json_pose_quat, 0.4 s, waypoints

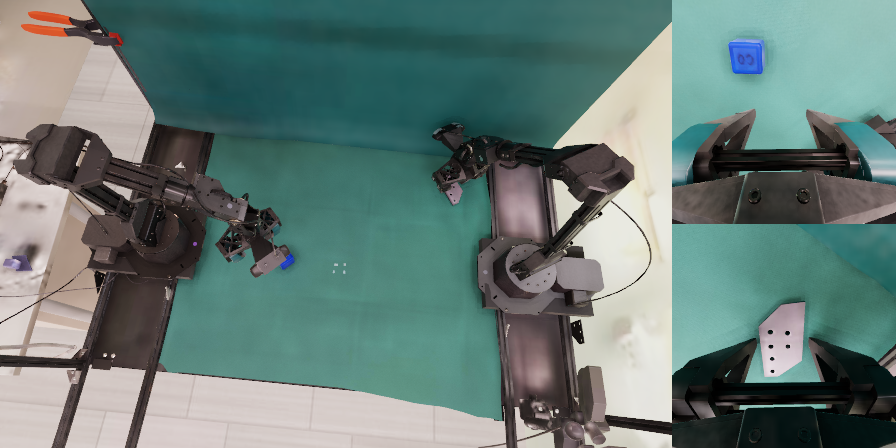R 263 -307 16, 1 0 -100, 49 -87 0, 61. L -7 214 100, 0 1 -100, -70 72 1, 60. Camera -301 -4 1026, 37 2 -93, 10 -99 2
{"right": {"position": [0.263, -0.307, 0.016], "rotation": [0.001, 0.967, 0.256, 0.003], "gripper": 0.061}, "left": {"position": [-0.007, 0.214, 0.100], "rotation": [0.001, 0.375, -0.927, -0.003], "gripper": 0.060}}

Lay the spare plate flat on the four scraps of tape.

{"right": {"position": [0.264, -0.307, 0.012], "rotation": [0.000, 0.966, 0.258, 0.004]}, "left": {"position": [-0.007, 0.213, 0.100], "rotation": [0.000, 0.376, -0.927, -0.003], "gripper": 0.061}}
